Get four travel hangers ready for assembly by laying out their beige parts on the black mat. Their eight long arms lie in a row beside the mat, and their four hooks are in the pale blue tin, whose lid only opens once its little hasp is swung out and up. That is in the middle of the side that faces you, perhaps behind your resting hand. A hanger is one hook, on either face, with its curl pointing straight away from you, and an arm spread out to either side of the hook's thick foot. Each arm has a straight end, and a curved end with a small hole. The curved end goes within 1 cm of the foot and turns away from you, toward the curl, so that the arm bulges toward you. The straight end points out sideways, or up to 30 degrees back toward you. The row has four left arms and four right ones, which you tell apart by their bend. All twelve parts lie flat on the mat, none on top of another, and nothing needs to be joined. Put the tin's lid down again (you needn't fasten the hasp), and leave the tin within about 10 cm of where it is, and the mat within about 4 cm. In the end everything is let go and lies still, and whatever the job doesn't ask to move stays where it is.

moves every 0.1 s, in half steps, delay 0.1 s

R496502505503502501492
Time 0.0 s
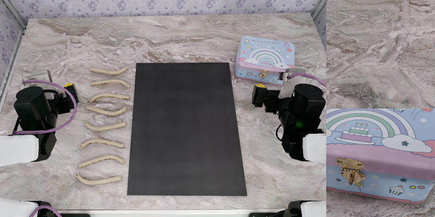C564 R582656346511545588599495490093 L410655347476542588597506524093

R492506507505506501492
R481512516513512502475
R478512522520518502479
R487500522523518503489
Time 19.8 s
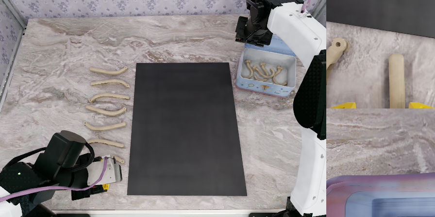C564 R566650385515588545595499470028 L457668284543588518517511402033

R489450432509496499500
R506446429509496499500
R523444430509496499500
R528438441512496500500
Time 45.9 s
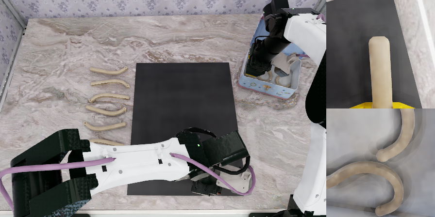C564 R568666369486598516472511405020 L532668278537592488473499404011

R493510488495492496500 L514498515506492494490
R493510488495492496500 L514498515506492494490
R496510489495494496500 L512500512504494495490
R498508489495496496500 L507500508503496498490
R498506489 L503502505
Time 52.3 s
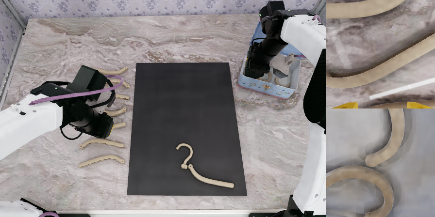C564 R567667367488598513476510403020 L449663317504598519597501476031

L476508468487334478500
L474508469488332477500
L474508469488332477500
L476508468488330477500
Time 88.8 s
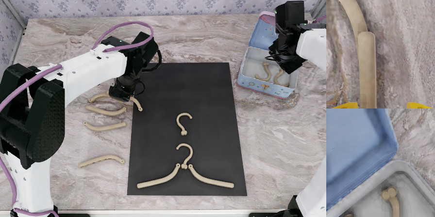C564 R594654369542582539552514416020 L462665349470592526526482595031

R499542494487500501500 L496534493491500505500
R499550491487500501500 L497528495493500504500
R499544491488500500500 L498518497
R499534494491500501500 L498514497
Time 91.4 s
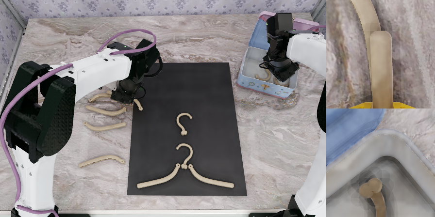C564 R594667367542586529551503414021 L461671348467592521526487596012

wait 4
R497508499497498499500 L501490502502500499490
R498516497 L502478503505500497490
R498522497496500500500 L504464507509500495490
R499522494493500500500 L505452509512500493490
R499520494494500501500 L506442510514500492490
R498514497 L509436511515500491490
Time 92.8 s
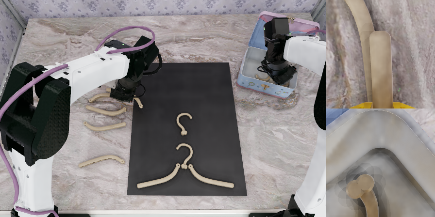C564 R594672366542587525551500414021 L461668348468592524526484595012

R497508499498498501500 L508436509515500491490
R497510499 L506434510515500491490
R496508498 L506440510514500492490
R497504499 L505446509512500493490
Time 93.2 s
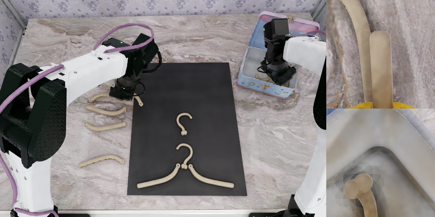C564 R594672365542587524551499414021 L462666349470592526526482595012

L505450509512500493490
L505450509512500493490
L507450508512500493490
L507450508512500493490
L504456507510500494490
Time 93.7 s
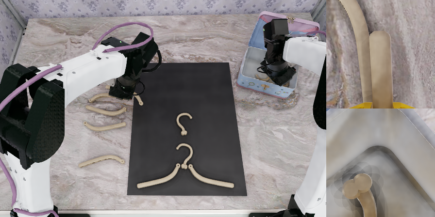C564 R594673365542587524551499414021 L462664349470592527526480595012

L503470505507500496490
L501488502
hold
hold
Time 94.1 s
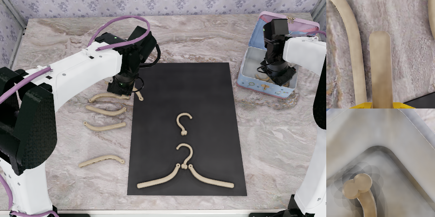C564 R594673365542587524551499414021 L462659350473591531525476594012

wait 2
L512502488497502495490
L524500478494506490490
L544500457490510480490
L561500438487514471490
L564502431486514469490
L568504431484514465490
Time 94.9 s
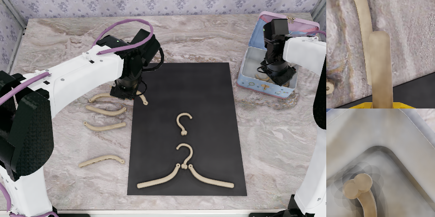C564 R594673365542587524552499414021 L468658344480594529528477593012

L574506432483516464490
L574508432481516465490
L577506430480516463490
L582504430479516461490
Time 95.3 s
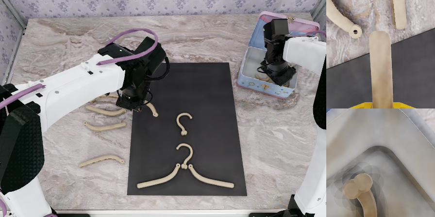C564 R594673365542587524552499414021 L477658334494597523533480592012

L577504430479516461490
L579502429479518461490
L580502427477518462490
L577500430477518462490
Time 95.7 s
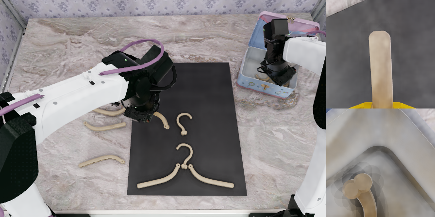C564 R594673365542587524552499414021 L486658324509599514537483591012

L573500435478516464490
L565498442479514468490
L558498449481512472490
L550498456483510475490
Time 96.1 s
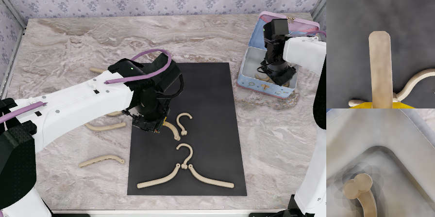C564 R594673365542587524552499414021 L495658316521598505542486589012

L542498461486508476490
L534500468488508479490
L529500471489506481490
L529496475490506483490
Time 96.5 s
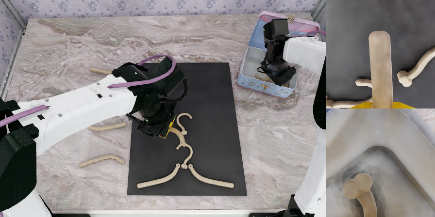C564 R594673365542587524552499414021 L499658312528596500545488589012

L528496474490506483490
L528496474488506484490
L530498473488508484490
L524498478507550484490
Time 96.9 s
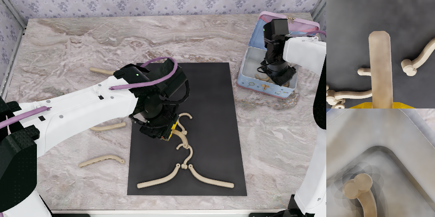C564 R594673365542587524552499414021 L501657310531595497546488588012

L522500482525592483490
L518500487540626481490
L516500488547646481490
L516500488551656481490
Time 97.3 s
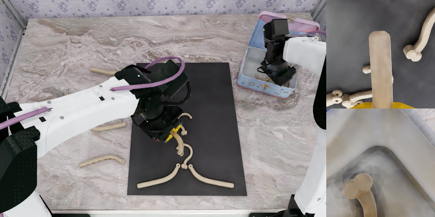C564 R594673365542587524552499414021 L502657309532595495574478564012

L514500489553660480490
L514500489554662481490
L514500489554664481490
L514500489554666481490
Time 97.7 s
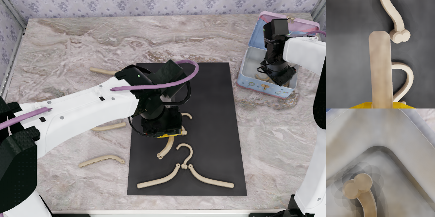C564 R594673365542587524552499414021 L502658309532595495594468493012

L515500491556666480490
L515500491556666480490
L515500491556666480490
L515500491556666480490
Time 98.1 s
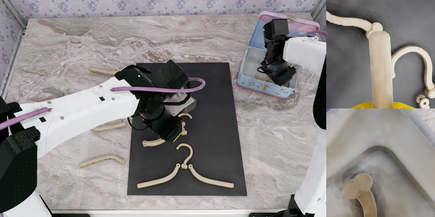C564 R594673365542587524552499414021 L502658310532595494560475424012

L515500491556666480490
L515500491539622483490
L515500491524580486490
L515500491512544488490
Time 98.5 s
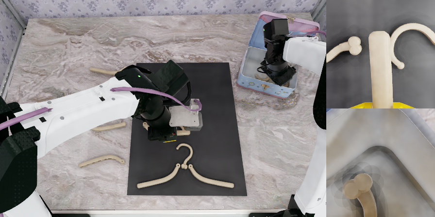C564 R594673365542587524552499414021 L502658310531595494497495400012

L515500491504526488490
L515500491501518490490
L515500491499514491490
L514500489497510490490
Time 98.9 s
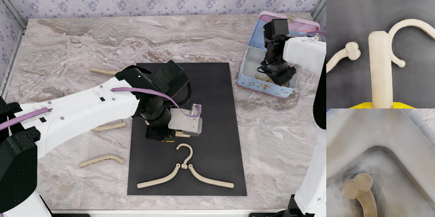C564 R594673365542587524552499414021 L503657310532595494485499401012

L511500491498506492490
L508500493497502495490
L505500497
L503498498
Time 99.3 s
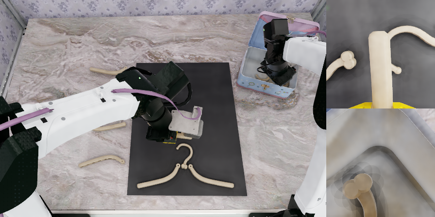C564 R594673365542587524552499414021 L504658309534594492481499402012

hold
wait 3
L514500501500498500490
L529500499501500497490
R499502498499500498480 L559502497504500495490
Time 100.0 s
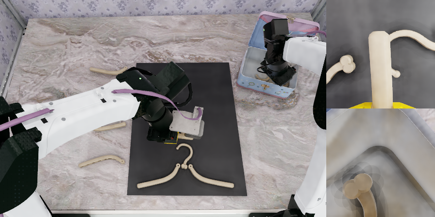C564 R594673365542587524552499414021 L505658308535593492480499402012

R499502498499500498480 L584502503505500492490
R501500495496502498493 L592506510507498491490
R504490495499502498494 L594518513506498494490
R503480498502502496494 L592524513504496495490
